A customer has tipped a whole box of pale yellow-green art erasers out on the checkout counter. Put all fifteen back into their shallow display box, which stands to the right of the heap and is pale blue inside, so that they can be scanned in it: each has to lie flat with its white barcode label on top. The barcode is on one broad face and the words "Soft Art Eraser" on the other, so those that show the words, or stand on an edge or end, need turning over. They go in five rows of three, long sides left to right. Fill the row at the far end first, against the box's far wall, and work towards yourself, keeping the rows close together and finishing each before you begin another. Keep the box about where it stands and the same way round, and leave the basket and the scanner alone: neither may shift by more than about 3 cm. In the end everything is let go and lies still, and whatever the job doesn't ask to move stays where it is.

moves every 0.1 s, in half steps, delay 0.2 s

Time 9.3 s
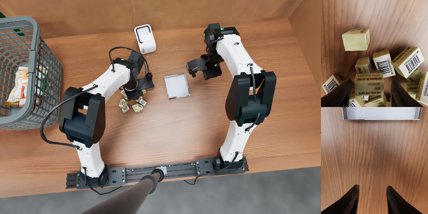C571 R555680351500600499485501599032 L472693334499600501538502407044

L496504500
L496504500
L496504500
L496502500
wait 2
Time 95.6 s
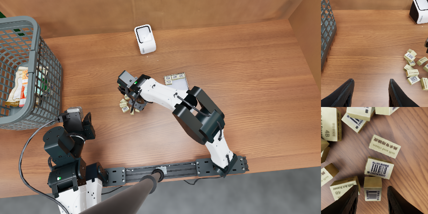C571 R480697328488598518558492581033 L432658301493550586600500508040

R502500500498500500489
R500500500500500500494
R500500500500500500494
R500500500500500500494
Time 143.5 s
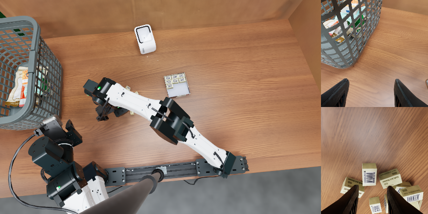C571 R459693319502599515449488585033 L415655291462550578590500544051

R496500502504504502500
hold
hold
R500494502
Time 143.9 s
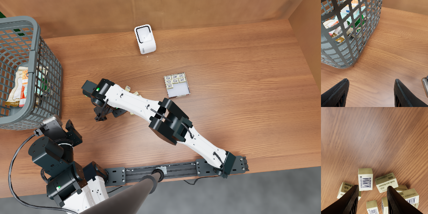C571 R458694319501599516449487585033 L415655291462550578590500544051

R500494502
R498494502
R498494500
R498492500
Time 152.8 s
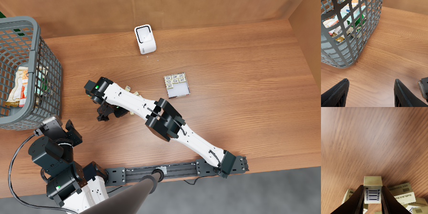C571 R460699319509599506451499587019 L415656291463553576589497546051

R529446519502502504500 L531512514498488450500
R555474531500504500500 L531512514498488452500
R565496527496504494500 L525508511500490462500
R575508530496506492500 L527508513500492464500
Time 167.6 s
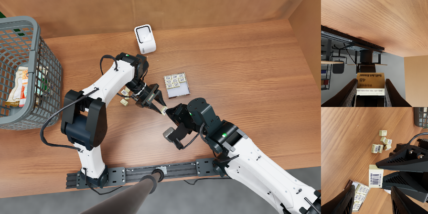C571 R510661303437564544447423537041 L507664307567556452557501582031

R494512510
R492510510
R492512510
R498512504
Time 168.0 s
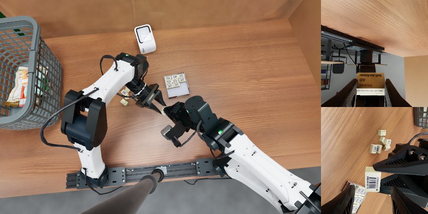C571 R508663305437564544447423536041 L507664307567556452557501582031

R502508500
hold
hold
hold
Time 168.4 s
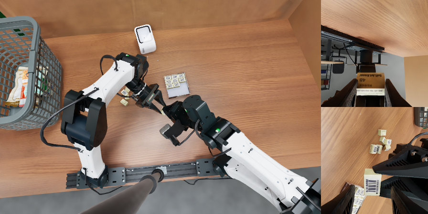C571 R508664305437565543447424537041 L507664307567556452557501582031

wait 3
R498504506
R494506508
R492512508
R494514506
R496510504
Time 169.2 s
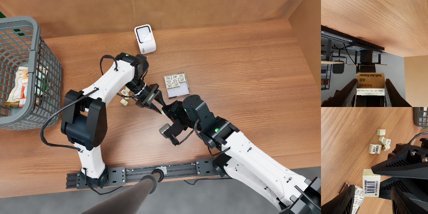C571 R507665306437564544448423536041 L507664307567556452557501582031

R498506502
hold
hold
hold
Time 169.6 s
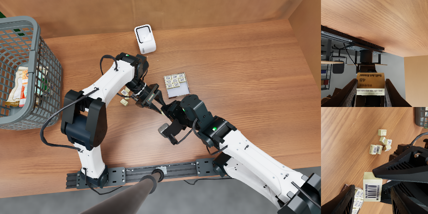C571 R506666307437564544447423537041 L507664307567556452557501582031

R500502500498502498471
R500502500498502498471
R500500502500502498486
R500498502500500500494
R500498500500500500494
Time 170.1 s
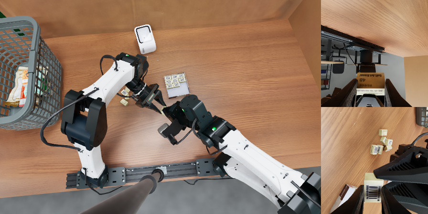C571 R506666307437565544447424537019 L507665307567556452557501582031

R500498500500500500494
R500498502500500500504 L500500500500500500522
L500500500500500500522
L500500500500500500513
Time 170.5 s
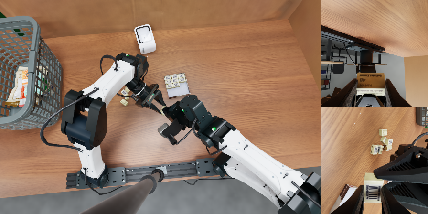C571 R506666307438565544447424538019 L507665307567556452557501582038

R500494502
R500494502
R500494502
R504462508508502506500 L492482508504496500500
R505432514513506513500 L483464515510492499500
R507446516504508504500 L477462517518498497495
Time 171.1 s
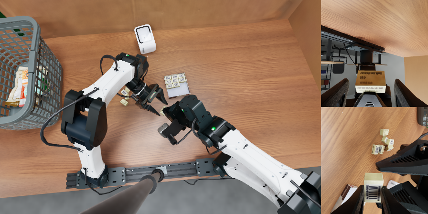C571 R507667306438566543446425538019 L507664307567556452557501582051

R513478519490512494500 L471462519528504497495
R524514535477520485500 L465484512536514498500
R529526552475528483500 L460508506542522498500
R533526570475534485500 L453520510548528500500
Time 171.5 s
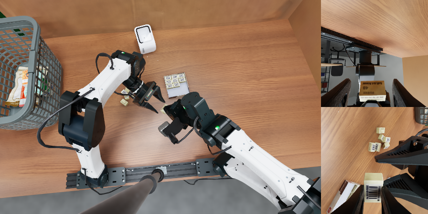C571 R508663307442570542446429544019 L503662309567560456558496582047

R536528576475538485500 L449526511550532500500
R540530578475538485500 L449524515552534503500
R540532578477538485500 L449522515552534503500
R527518555487528489500 L462512508540526502500
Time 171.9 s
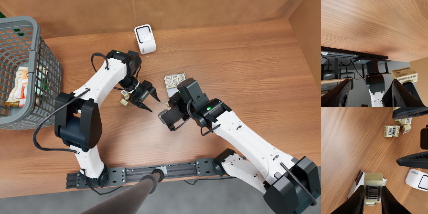C571 R514670318458583538448444565019 L497667312561569460568481571047

R529518556485526489500 L462510508538528504500
R533522562481530489500 L459512512540530504500
R527520557486526491500 L463508510534524504500
R531524558485526489500 L459510510536526504500
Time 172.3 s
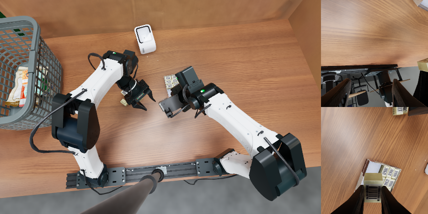C571 R518674327470590533454456578019 L493670314555576465577470557047

R535526560479528489500 L457512512540530506500
R529522558484524491500 L464508508534526506500
R531528558483524489500 L461508510534528508500
R535528560479526487500 L459510512536532508500
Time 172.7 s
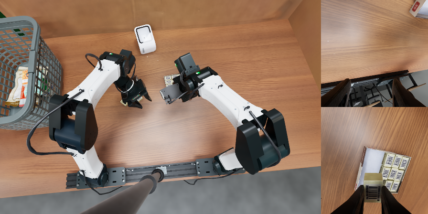C571 R523679336480595526463468587019 L488673316549582471583465542047

R529524558484522491500 L463508510530526505500
R529532558483522489500 L459510512532530508500
R527538559479522487500 L455512516536534510500
R527546557475524485500 L449514517539540514500
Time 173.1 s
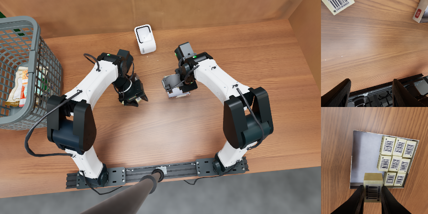C571 R527683343489598515471482594019 L484676318544586475589463527047

R530550542473522483500 L445516517541542516500
R523532523483516487500 L443516517539544518500
R513518519494512492500 L443516517537546520500
R511506511498508496500 L443518517535546522500
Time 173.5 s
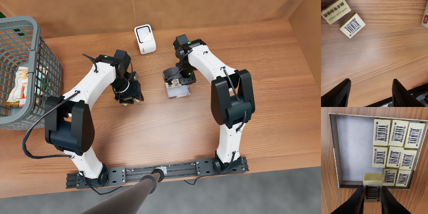C571 R530691350498600501479498598019 L477681322535592484594465504047

R510506508 L443520517533546522500
R508508504 L441520517531546524500
R510510502 L441518517529546523500
R508510502 L453508510523536519500
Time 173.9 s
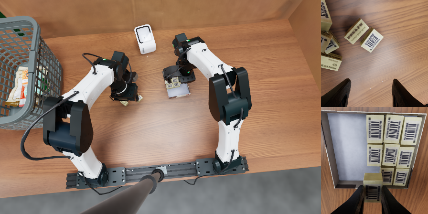C571 R530690351499600502481498598019 L470686325524597491595475480047

R508508502 L460506508519532517500
R508508502 L464506508519528517500
R506504502 L466504508517526515500
R504502502 L466502504515522515500
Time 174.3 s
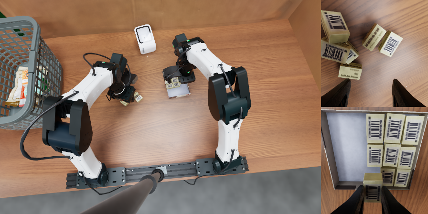C571 R530691351499600501482499598019 L465689327515599497591485462047

L474496503511516511500
L478498503513520511500
L480500505515524513500
L480502503517528515500
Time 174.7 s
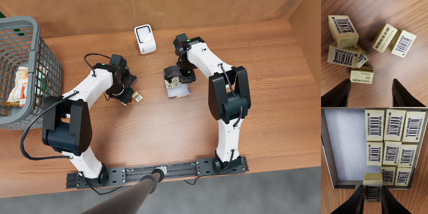C571 R531691351499600501482499598019 L463691328510600500588491454047

L484498501515524513500
L486494499511522511500
L490492498509518510500
L492492498510514508500
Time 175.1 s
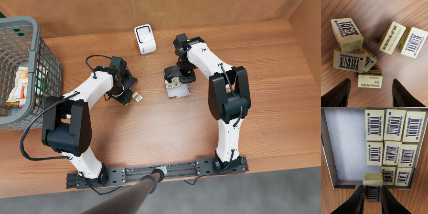C571 R531692351500600501482499598019 L460694329505600503583498445047

L494490498508510506500
L496488498508508504500
L498486498508506502500
L498486498506506502500
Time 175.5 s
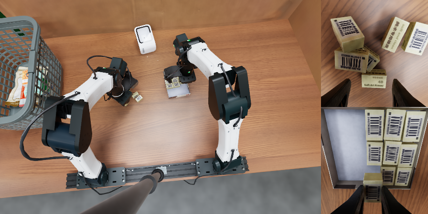C571 R531692351500600500482499598019 L459694329503600504581500442047

L500488498506504500500
L500494500
hold
hold
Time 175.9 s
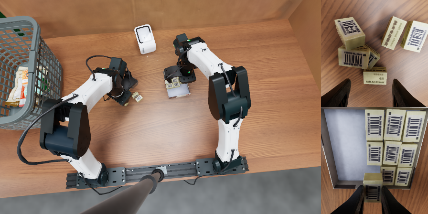C571 R531692351500600500482499598019 L459692329502600507580503440047

hold
R502510498498498500500 L502516498496500502500
R504518496496498498500 L504528496494500502500
R504518494494498498500 L504530496492500502500
R504522492492498498500 L500538490488500501500
R504520494494498498500 L497544486486498503500
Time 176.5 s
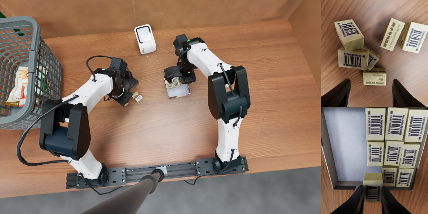C571 R531693351500600499483501598019 L460693329502600508579503439047

R502518496 L497542486486498503500
R502510496 L497536488488498501500
R502506496 L499530490490498501500
R502504496 L498524492492498502500
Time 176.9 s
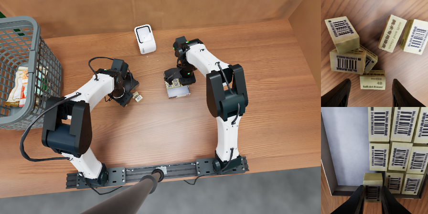C571 R532696350501600496483504598019 L460696328501600505579502439047

R502504494 L498524492492498502500
R502504494 L498524492492498502500
R502506494 L498524492492498502500
R502504494 L498520494494498502500
R502504494 L500510498
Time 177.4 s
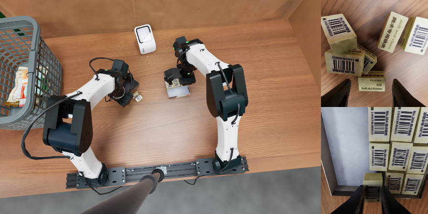C571 R532696350501600496483504598019 L459697328501600503579501439047

R500504500
R498504508502498502500
R495504514506500502500
R493502518508500502500
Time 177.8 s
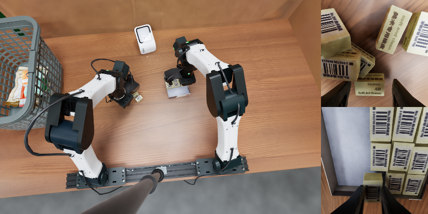C571 R532696350501600496482504598019 L459699327501600501579500439047

R496502510
R498502504
hold
hold
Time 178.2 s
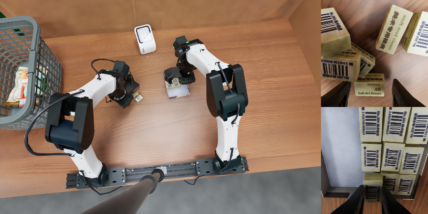C571 R531697352500600499482501598019 L459699327500600501579500439047

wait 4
R498500500500500500514 L500498502500500498477
R498500500500500500508 L500498502500500498477
L500498500500502500489
L500498502500502498494
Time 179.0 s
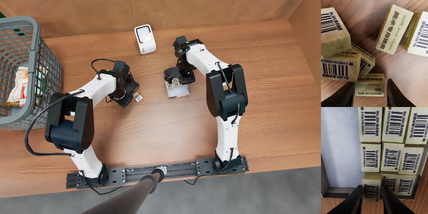C571 R531697352500600499482501598029 L459699327500600501580500439031

L500498502500500498494
L500498500500500498494
L500498502500500500504
R493458514508500502500 L503464510506500498500
R489418527516500507500 L505428520512500497500
R489402527517504513500 L499408520512494491500
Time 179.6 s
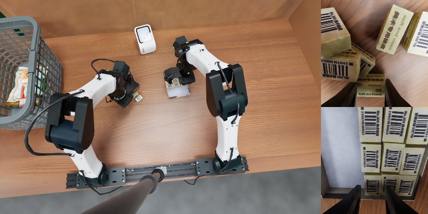C571 R531697352500600499482501598027 L459698327500600501580500439031

R491400516515506519500 L493394518515486483500
R490424496511512529530 L504422506513480471500
R483448481508516540531 L512456495510474462500
R474462469504518548515 L527474487508474456500
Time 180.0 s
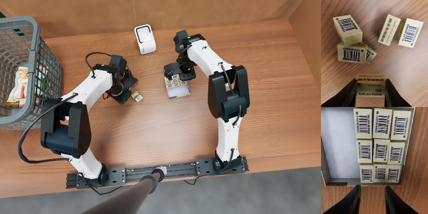C571 R531688355496600504483495598042 L459687329506600505582498442031

R466466460501516552500 L537480484506474452500
R458458464505516554500 L543472488508474450500
R456452464509516557500 L545466490511474448500
R456448466509514559500 L545464490511474448500
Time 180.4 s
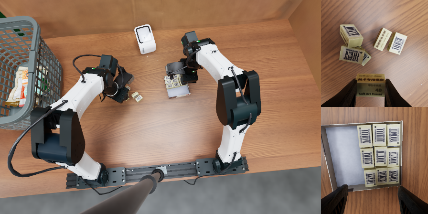C571 R528686351476597509492489599057 L463685329525596512586483452031

R456448464507512558500 L543464488511476448500
R456450462509510559500 L543464488509478446500
R456450460509510561500 L541464486507478446500
R458448458509506561500 L541464486507482444500
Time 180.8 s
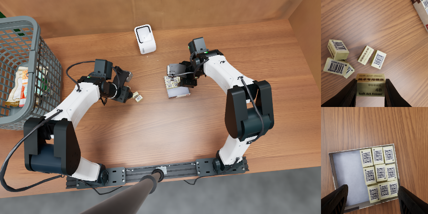C571 R522683348453586520503479598057 L469682330545586525585467460031

R460448458507504560500 L541464484505484444500
R460450456507498560500 L541462482505488442500
R460450454507496560500 L541462482503490442500
R460450452507490558500 L541478478495494442500
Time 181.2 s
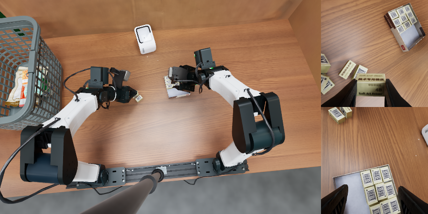C571 R516678345433568530512470595057 L475678332563569536577448463031

R462450450505486556500 L539496474487498441500
R457468444501480554500 L537496474487502441500
R453486438495474552500 L538496470485508443500
R455490436494468548500 L542486468485516443500
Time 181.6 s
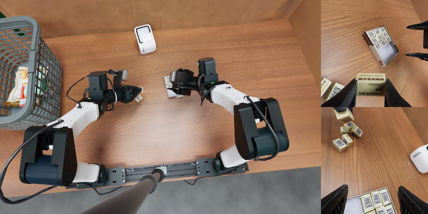C571 R510673342416543534517462591057 L482675333578545542561432460031

R459492436492466546500 L546480466485522445500
R463480438498460542500 L548480466483530449500
R465478436498456538500 L544478470482536453500
R467484442501452530500 L545474474484544461500
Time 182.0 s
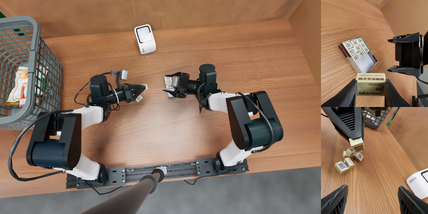C571 R505669338405518526515455588057 L487670334590519538538421451031

R467488446501452526500 L543468480488546467500
R476490457497462516500 L531470486491536478500
R475482475496470510500 L517484479483528487500
R477472489504476508500 L507494476480520493500
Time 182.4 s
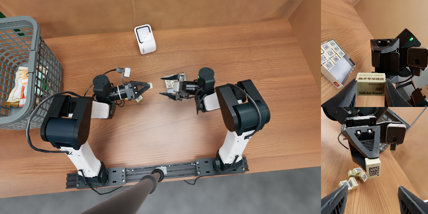C571 R501668333400503508506450586057 L493665333598501520513418445031

R474470497508478506500 L505492482486516493500
R478480495504482504500 L503494486492512496500
R480488491500484502500 L502498490492508498500
R481500489492486500500 L500496494496506498500
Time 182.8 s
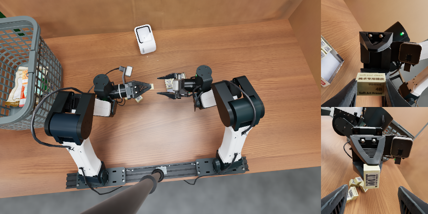C571 R498664334400500500500446584057 L494665331599499512505413450031

R481504487490488500500 L500496496
R481504489490488500500
R485498487492490500500
R487490487496490500500
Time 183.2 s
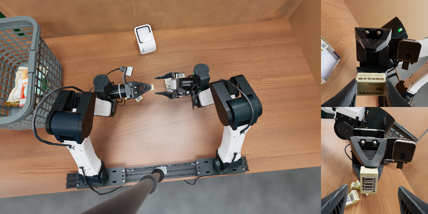C571 R496665333400500497497449586057 L494664330599499510504412452031

R491488490498492500500
R493486490500492502500
R494484492502494502500
R494484492502494502500
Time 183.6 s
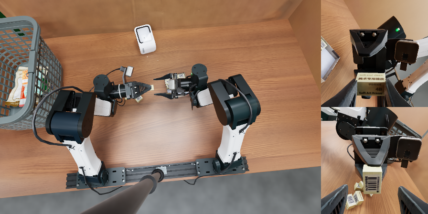C571 R495666332400500496496452588057 L494664330600498510503412452031

R494486492500494500500
R494486492500494500500
R494484494504494502500
R496482496508496502500
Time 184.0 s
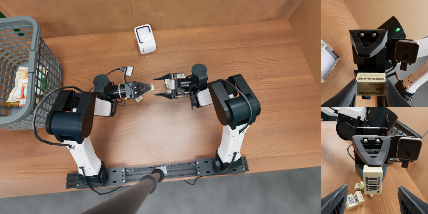C571 R495666332400501495495454589057 L494664330600498510503412452031

R498486498
R500490498
R498494498
R500498500
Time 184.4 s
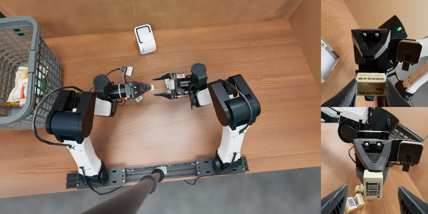C571 R494664331400500493494451587057 L494664330600498510503412452031

hold
hold
hold
hold
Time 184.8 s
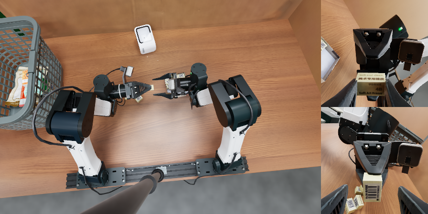C571 R494664331400500493494451587057 L494664330600498510503412452031

R500500502500500500460
R500500500500500500460
R500500502500500500476
R500500502500500500493
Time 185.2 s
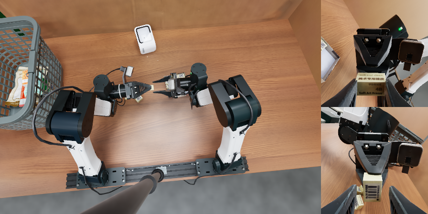C571 R494664331400500493494451587020 L494664330600498510503412452031

R500500502500500500493
R500500502500500500493
R500500502500500500504 L500500500500500500522
L500500500498500500522
